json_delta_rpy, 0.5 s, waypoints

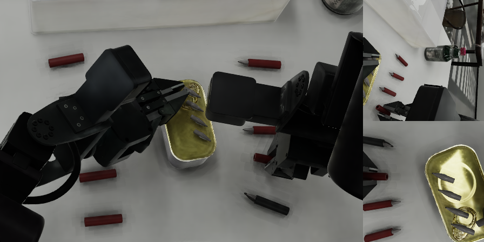R 418 -115 27, 2 2 -100, 97 -24 1, 11. L 483 25 81, 44 -79 -43, -88 -48 0, 4. Camera 179 175 856, 33 -19 -93, -8 -98 17

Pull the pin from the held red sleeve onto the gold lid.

{"right": {"position": {"x": -3.8, "y": 4.7, "z": -10.1}, "rotation": {"roll": -1.1, "pitch": 0.9, "yaw": -3.5}, "grip": 0.00}, "left": {"position": {"x": 1.8, "y": 0.4, "z": -8.6}, "rotation": {"roll": 0.0, "pitch": 0.0, "yaw": -0.2}, "grip": 0.00}}
